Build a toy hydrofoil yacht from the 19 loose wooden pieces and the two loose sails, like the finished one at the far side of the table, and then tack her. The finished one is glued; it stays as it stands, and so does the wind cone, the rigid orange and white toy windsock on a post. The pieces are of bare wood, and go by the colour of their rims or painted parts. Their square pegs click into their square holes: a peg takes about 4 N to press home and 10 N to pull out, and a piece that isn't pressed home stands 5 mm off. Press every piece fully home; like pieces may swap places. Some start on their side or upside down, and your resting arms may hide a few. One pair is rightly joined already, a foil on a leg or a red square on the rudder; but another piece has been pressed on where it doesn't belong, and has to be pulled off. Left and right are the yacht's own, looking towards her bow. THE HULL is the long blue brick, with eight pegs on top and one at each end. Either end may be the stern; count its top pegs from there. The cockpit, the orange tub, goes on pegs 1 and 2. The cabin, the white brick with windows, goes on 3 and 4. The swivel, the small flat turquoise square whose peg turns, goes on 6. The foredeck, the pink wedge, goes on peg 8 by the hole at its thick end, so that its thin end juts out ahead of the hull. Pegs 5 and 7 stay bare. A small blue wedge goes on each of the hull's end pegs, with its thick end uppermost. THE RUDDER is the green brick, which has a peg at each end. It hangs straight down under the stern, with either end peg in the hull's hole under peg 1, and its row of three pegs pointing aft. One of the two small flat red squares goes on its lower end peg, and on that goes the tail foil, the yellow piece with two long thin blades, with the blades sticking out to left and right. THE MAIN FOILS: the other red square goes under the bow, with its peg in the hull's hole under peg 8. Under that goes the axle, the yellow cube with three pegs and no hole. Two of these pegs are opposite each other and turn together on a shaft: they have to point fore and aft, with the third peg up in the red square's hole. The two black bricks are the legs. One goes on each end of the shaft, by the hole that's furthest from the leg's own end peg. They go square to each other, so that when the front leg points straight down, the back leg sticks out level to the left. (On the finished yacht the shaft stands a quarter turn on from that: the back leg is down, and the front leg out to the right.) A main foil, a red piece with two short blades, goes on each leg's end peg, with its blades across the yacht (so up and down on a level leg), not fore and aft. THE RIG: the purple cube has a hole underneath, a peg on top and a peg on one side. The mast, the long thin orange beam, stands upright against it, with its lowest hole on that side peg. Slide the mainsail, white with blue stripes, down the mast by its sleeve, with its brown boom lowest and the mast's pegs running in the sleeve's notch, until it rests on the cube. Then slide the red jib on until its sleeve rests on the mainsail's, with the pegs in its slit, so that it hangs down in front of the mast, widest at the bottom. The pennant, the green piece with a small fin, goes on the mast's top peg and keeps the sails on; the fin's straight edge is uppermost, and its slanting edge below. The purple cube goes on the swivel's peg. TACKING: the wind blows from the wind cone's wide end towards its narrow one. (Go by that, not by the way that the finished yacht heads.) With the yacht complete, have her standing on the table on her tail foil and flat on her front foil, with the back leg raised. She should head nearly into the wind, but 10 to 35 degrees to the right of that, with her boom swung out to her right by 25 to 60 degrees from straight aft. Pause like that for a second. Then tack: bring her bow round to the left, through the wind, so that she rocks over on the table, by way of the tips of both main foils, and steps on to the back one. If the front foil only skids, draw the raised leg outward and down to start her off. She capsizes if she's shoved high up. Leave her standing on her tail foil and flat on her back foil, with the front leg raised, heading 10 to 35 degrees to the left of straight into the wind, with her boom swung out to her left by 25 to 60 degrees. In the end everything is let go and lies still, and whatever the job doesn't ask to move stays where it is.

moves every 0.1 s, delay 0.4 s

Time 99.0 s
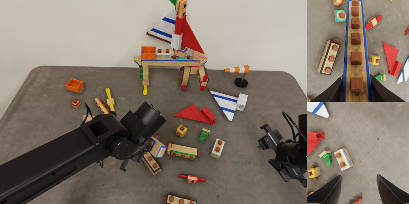C550 R586636320498588548552542425044 L497633329510584553551450570031

L487533490501507516490
L493523493500505510490
L492523493500505510490
L489527491501506512490
L489526490500505511490
